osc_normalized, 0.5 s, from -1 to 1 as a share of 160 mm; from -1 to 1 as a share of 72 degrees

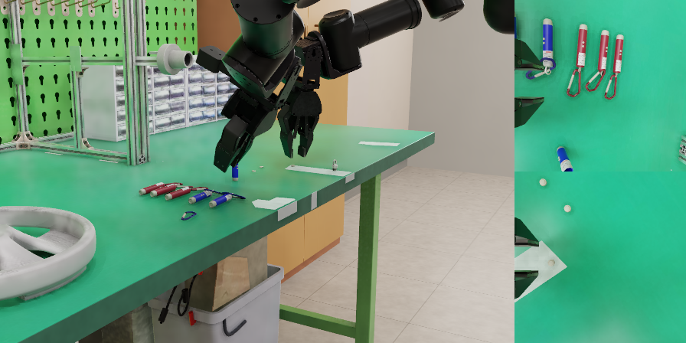R 478 -125 41, 11 -4 -99, -55 -83 -2, 26. L 473 154 66, 52 -5 -85, 5 -99 10, 29. Camera -173 1087 297, 51 -83 -22, -85 -53 0

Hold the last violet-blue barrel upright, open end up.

[0.041, -0.061, -0.169, 0.031, 0.083, -0.062, 0.51, 0.047, -0.264, -0.055, 0.001, -0.251, -0.121, 0.45]
